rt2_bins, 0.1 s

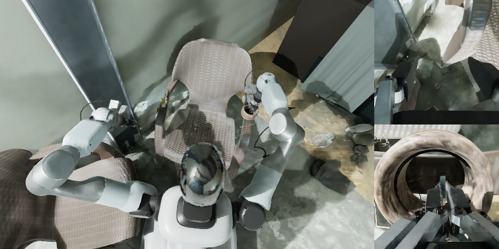R 653 -310 253, 6 1 -100, 100 -7 6, 6. L 449 393 323, 45 -14 -88, -17 -98 7, 62. Camera -144 37 1393, 50 3 -87, 10 -99 2

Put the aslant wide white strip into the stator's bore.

0 128 128 129 128 128 128 248 128 128 128 128 128 128 83
